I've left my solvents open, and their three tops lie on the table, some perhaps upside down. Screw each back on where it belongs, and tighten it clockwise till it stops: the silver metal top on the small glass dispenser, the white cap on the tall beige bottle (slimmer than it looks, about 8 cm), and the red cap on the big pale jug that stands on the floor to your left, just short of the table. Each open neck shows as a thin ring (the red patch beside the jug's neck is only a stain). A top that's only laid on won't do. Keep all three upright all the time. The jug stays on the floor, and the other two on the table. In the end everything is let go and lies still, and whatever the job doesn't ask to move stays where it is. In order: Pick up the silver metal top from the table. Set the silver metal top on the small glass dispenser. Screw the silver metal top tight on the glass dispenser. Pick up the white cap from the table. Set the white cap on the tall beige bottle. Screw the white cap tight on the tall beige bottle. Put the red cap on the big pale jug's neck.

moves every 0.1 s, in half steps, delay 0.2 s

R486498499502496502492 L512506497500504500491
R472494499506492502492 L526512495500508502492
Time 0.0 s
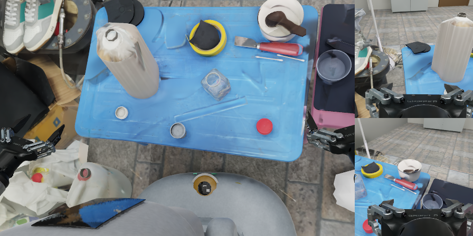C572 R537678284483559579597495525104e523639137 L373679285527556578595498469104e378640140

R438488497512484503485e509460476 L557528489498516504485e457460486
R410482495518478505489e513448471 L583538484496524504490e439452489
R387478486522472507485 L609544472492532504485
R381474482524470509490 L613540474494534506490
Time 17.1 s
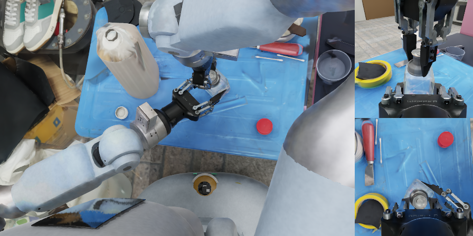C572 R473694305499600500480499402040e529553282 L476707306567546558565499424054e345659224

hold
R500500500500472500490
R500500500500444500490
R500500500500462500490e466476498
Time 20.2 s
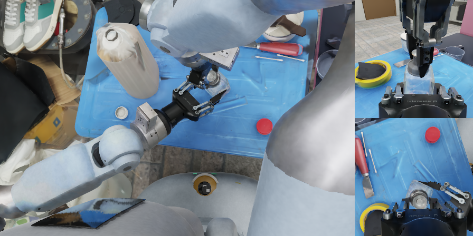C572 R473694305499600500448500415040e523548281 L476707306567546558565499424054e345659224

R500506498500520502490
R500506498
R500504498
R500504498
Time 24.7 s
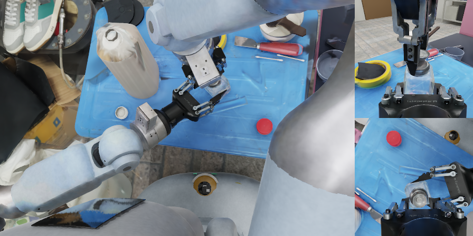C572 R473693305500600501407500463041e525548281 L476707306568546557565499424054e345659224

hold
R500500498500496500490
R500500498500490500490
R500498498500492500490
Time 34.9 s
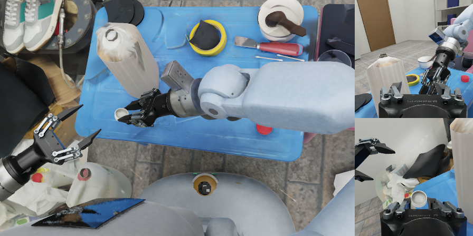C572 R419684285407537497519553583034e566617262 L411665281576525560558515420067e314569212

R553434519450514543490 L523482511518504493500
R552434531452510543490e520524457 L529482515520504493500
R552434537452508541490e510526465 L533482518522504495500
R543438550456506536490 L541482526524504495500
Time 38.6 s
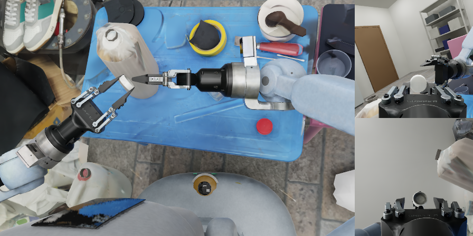C572 R441658297402480502482593531061e573622249 L433659295582504557553534422034e312601211

R510512532540510470500 L480460533493514548490
R498504532545508472500 L486444545491516553490
R496506534547508472500e509490489 L489444549489516553490
R496510530545506474500e507496490 L491440553491516551490
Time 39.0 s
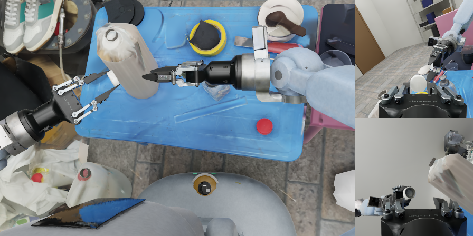C572 R444661303400499506502583556061e577617247 L427655300580536548533540415034e311588210

R496508532545504476500 L491440557489514549490
R496516530545502474500 L489440561485510549490
R496514532545500474500 L491436565484506547490e554622681
R498518530543498476515 L493440560482506545490e535408670
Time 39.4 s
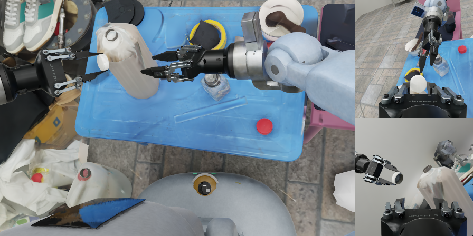C572 R443665309402516511518558579061e578615246 L423649308562571532507535407034e313598220

R497510516525498487515 L500460540489504529490e511338598
R499514516525498487511e498508500 L474474541480502545490e533242590
R497526524537498480517e494512504 L461474552473498561490e585176602
R494526530541498480515 L445468563468494576490e642148611
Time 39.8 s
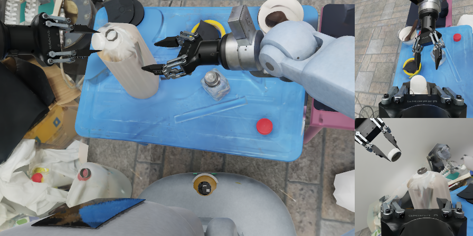C572 R442668314405527515524534591075e577613248 L426642314551583521496527404034e321594245

R487530525537496484524 L424472574466486586490e683150598
R485532525533494486517 L404470585471480590490e714186577
R485530521521496489510 L406470583484478573490e684270540
R485522517512500493500 L437474567498482544490e625376513
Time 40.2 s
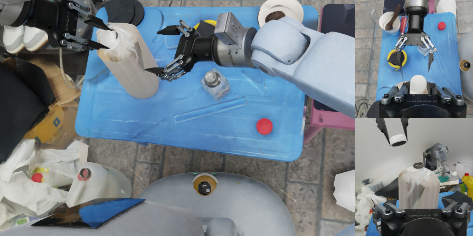C572 R440674319408534520523504597101e575615251 L426643316520598499486501401034e337561261

R492512506 L473494527501492516490
R498506500 L492502504
R502504502
R502504502
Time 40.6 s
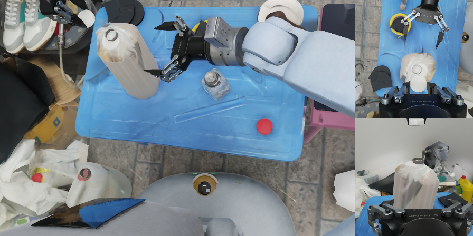C572 R438676321409535522523499597103e573616253 L418639325500600499494499400034e357539265

R502504500
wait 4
R490506503 L506506500
R480510507 L512512499
R456518510 L520538497
R441524515 L524558497498500500490e531500520
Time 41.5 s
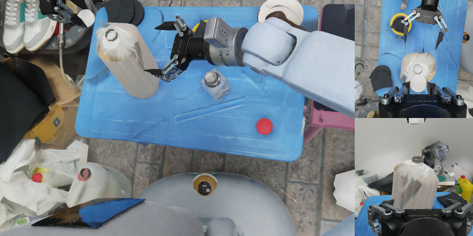C572 R436677322409535522523499597103e571618255 L419640325500600499494499400034e358539266

R435526513 L514576491e531504522
R441526515 L498578496
R459522512e467534516 L496562492
R474514507e478528505 L502544492
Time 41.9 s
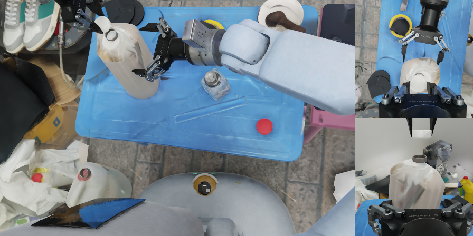C572 R423681325409535522523499597103e564623261 L422653326501600500494500400034e362540270

R490506507500500500460 L502522496e526480501
R496500504500500500460 L500510496e536466492
R500498502500500500466 L494500500
R500498502500500500480
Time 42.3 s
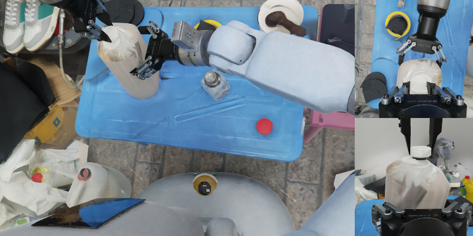C572 R420684326409535522523498597081e560626263 L422658325501600498494498400034e364541272

R500498502500500500482
R500498502500500500482
R500498502500500500483
L500504498
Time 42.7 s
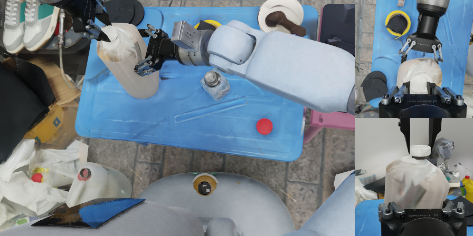C572 R420683326409535522523498597078e560626263 L422658325501600499494499400034e366538271

L500506498e516486497
L500508498e516488497
L498508500500508500490
L500508500500516500490
L498506498500528500490e522484495
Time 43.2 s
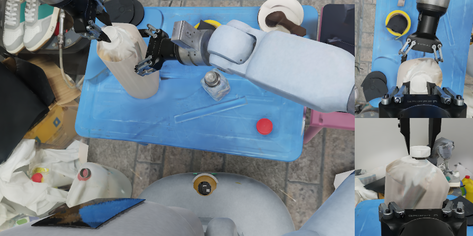C572 R420684326409535522523499597078e560626263 L422659325501600499492499400034e369536270

L498504498500538500490e522482495
L498502498500548500490
L498502498500554500490
L498502498498554500490
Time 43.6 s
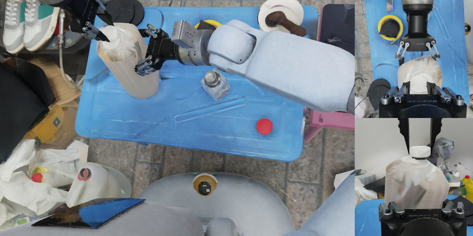C572 R420684326409535522523499597078e560626263 L422659325501600499466499406034e370535270

L500502498498554502490e484516507
L500506498500556500490e478522509
L502508498500556498490
L502506498500554500490
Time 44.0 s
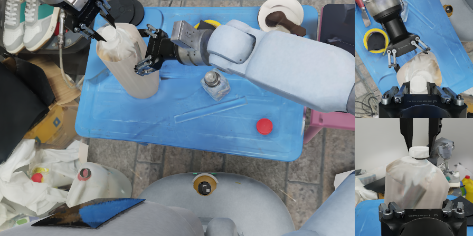C572 R420683326409535522523498597078e560626263 L422659326499600499430499428034e370536270

L502506498498554500490
L502508498498556500490e479524511
L502512498498556498490e473530511
L502510498498554498490
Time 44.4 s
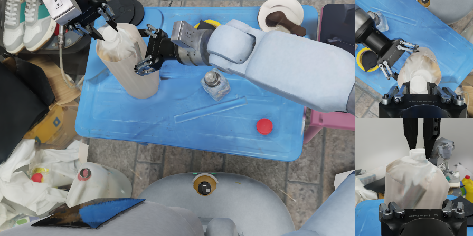C572 R420683326409535522523499597078e560626263 L422660326498600499407498463034e367538271

L500506496498554500490
L500506496500556500490
L500504496498554500490e462542510
L500504496498554500490e460546510
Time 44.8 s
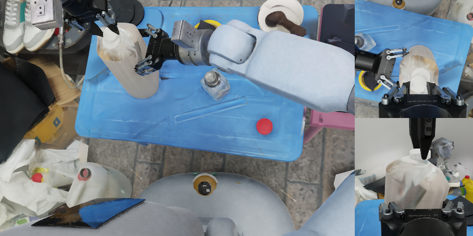C572 R420683326409535522523499597078e560626263 L423660327499600500400499504034e364542272

L498504498506552500490
L500506496498534498490
R496500496 L498506494494546500490e799328432
R496498496 L486498493496568504490e763344434
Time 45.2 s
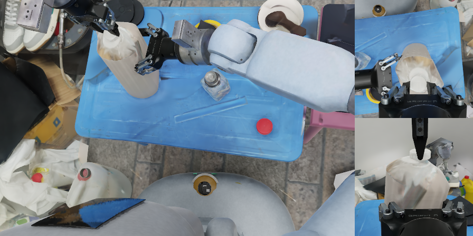C572 R421684326409536522523499597078e560626263 L425660327500600502404499529034e361544273

R500506496 L493510488494594500490e739352445
R495498490 L481498477492608508490e704374449
R500506496 L493510482492640506490e708370457
R493500488500498500481 L478502465489648515490e686386460
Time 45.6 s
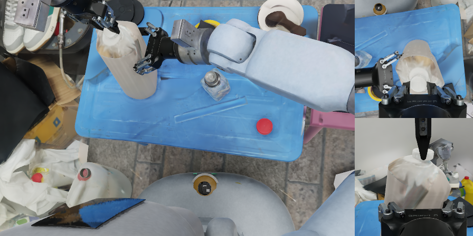C572 R421683328409535523524498597080e560626263 L426659330503600507406500535034e365540271

R485498477498494502479 L457502446481644521490e640418467
R481498473498492502479 L500500500500500500490
R485500477498494502479 L500500500500500500490
R485498475 L498498496
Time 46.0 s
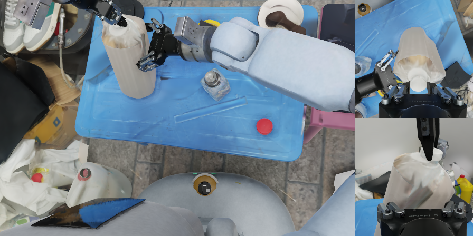C572 R422683329410536525526498597081e561626263 L429659333505599512418498557034e373533270

R485498475 L498496496
R485500477 L500498498
R485500477 L500500498494494502490
R485500477 L500504498488488505490
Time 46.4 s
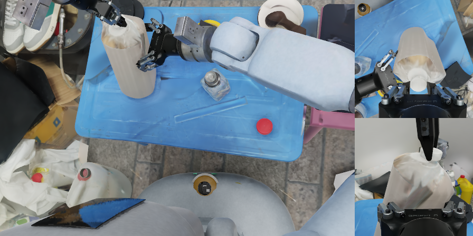C572 R422683329410536525525498597081e561626263 L429659333505599511417498555034e376532269

R485500479 L500502500492508504490e596464491
R485498479 L500502500498528504490e544484494
R485498477 L500502500500534502490e512496499
R485500477 L500502500502536504490e504500500
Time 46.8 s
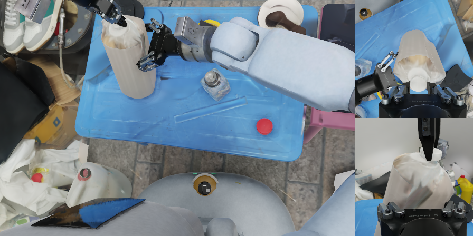C572 R422683329410536524525498597081e561626263 L429659333503600507420498561034e385529269

R485500479 L500502502502520502490
R487500479 L502502502500506500490
R487500479 L502502502
R487500481 L504502504
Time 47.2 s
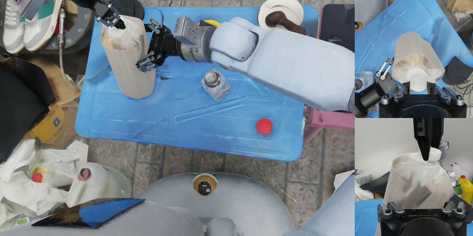C572 R422683329410535524525498597080e561626263 L429659332502600507431497572034e386528269

R487500481 L504502504
R487500479 L502502502
R487500479 L502502502
R487500481 L504502504
R487500481 L502502502496512502490
R487500479 L502502502492524506490
R489500481 L500500500500500500490
R489500481 L500500500500500500490
